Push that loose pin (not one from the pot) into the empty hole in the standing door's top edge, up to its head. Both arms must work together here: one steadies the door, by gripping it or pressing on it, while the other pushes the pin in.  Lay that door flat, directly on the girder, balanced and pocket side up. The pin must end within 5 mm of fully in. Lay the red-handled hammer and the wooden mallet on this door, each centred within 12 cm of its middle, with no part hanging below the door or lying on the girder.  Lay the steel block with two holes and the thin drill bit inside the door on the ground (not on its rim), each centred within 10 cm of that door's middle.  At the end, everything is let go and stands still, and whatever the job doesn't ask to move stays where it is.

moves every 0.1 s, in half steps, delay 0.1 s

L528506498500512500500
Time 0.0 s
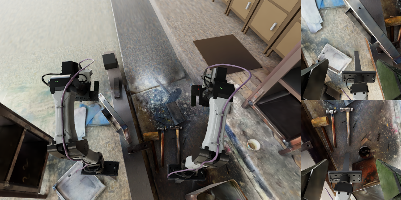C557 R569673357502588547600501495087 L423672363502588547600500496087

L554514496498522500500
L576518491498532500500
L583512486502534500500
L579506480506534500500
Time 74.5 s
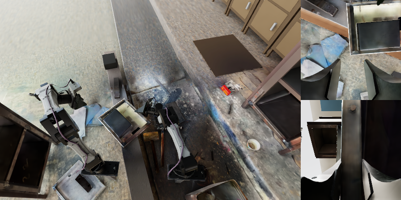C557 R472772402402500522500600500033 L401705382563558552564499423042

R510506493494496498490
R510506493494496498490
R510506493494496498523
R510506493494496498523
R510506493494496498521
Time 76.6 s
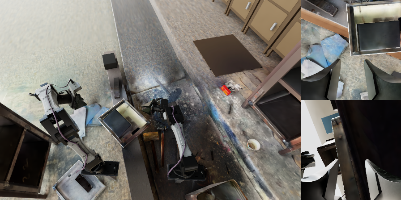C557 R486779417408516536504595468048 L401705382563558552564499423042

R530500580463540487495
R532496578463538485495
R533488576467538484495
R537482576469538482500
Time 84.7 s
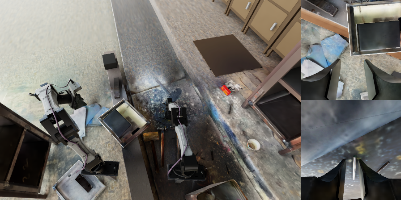C557 R542826415512599504474507404022 L401705382563558552564499423042

R497516492502502500489
R500516494502502500494
R500516494
R502516496
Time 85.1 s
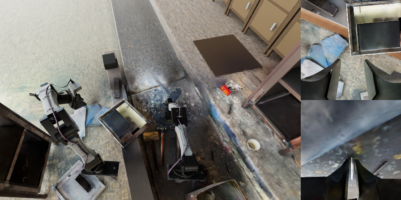C557 R542826414511599503474506404011 L401705382563558552564499423042

R500516496
R500516498
R500516498504502500489
R500516498504502500489
R502516498504502498495
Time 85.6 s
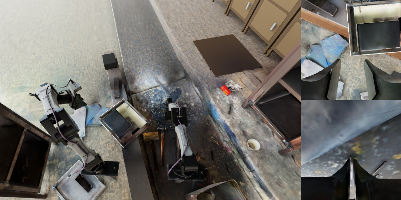C557 R542826414511599503474505404005 L401705382563558552564499423042

R500516498504502498495
R500516498504502498495
R502502504
R503488508
R503468510
R503450512
R501430512
R500410522506500500495
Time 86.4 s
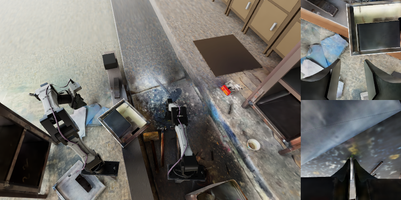C557 R542826411511599501473504404005 L401705382563558552564499423042

R496388534510500499495
R495370548514500501495
R495388548514500501495
R497416540512500501495
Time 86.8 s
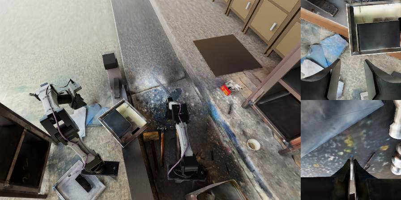C557 R542817411512599500473503404005 L401705382563558552564499423042

R498444524508500499495
R499458512
R499456514
R498454522506500500495
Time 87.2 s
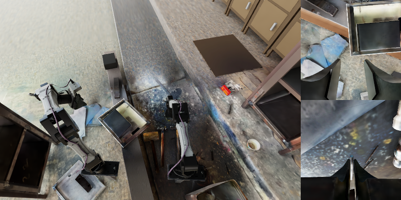C557 R542814412512599501473504404005 L401705382563558552564499423042

R498452528508500499495
R498458526508500501495
R497472516
R498492502
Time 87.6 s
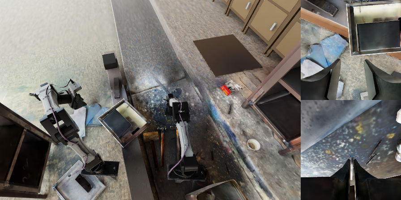C557 R542809415512599505473508404005 L401705382563558552564499423042

R499508490
R501516486
R499514490
R500510494
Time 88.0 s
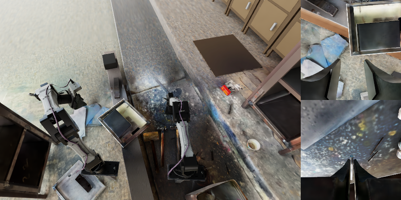C557 R542807416512599505473508404005 L401705382563558552564499423042

R500510494
R500510494
R500510496
R500510496
R500508496
R500508496
R500508496
R500508496
R500508496
R500508496
R500508496
R496478498500498500495 L520504505498500498500
R494446500500496502495 L541508509494500498500
R494442500 L541508507
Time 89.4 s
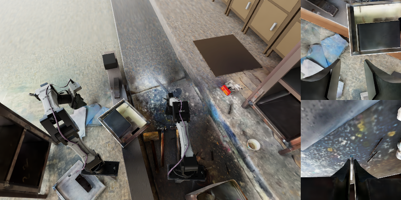C557 R542808414512599504473507404005 L402706382563558551565497424042

R483410513508486505495 L555504510494500498500
R472378534519478511495 L557496510496498502500
R473380542521478511495 L545490507
R466372555529472514495 L547490507498498504500
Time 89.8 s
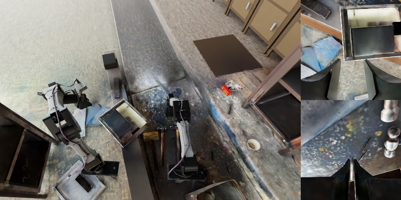C557 R541804410510599500476503403005 L409708384566558548564492423042

R458376553531466516495 L547494509496496504500
R463396541527470514495 L542498505496496504500
R459388547533466516495 L546498505496496504500
R451378550537460517495 L546496505496494504500
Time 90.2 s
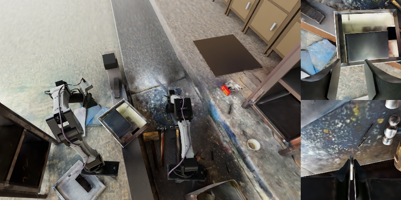C557 R539793412504600507487507401005 L417709384567558546563488423042

R455386547535464516495 L540494503498496504500
R452376552539460517495 L546494505498496504500
R447370546543456517495 L550496504498494504500
R453386537537462513495 L540496503498494504500
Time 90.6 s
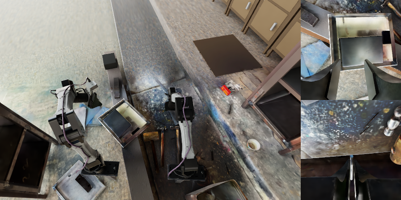C557 R535784413496599515501515401005 L424710384567559545563485424042

R450378536541460513495 L544494503500494504500
R446372534545456515495 L546494505500494504500
R452388527541462513495 L540494503500494504500
R450376530545460513495 L546492503502494504500
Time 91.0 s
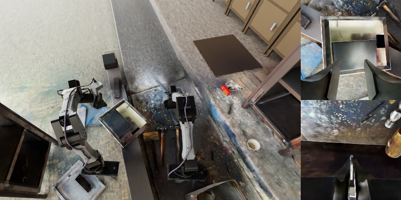C557 R531774412488597521515523404005 L432711384568559543564481425042

R448370530549456513495 L548492503502492502500
R445360516553450512495 L560494496500492500500
R443352516557446512495 L566492497502492498500
R443350512561444512495 L566490497502492498496
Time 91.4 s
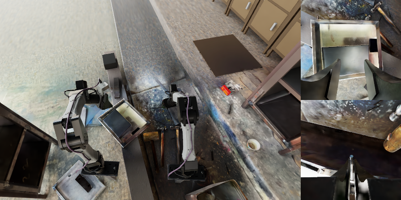C557 R527764410479593529530534411005 L442712382569559541563477426042

R445352510563444512495 L564490497504492498500
R448358502563446510495 L564488497504490496500
R450362498565446509495 L564488495504490496500
R449364494567446507495 L562486494504490494500
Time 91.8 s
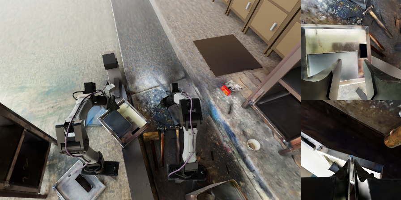C557 R522751406468587538546550427005 L453713379572558539563471428039

R451364491569446507495 L562484494505490492500
R453364489569446505495 L562484492505490492500
R455366487571448505495 L563482490505490490500
R457368483573448505495 L563480490505490490500
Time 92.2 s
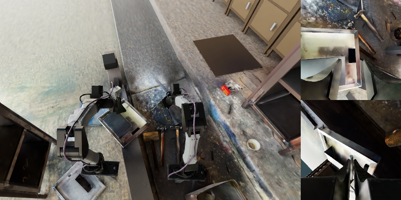C557 R518740401457578545559562449005 L464714374574556537562465430039

R456372477573448505495 L561478488505488488500
R458376475572450503495 L561478486505488486500
R460378473574450503495 L559476484507490485500
R462382469576452503495 L559474482507490483500
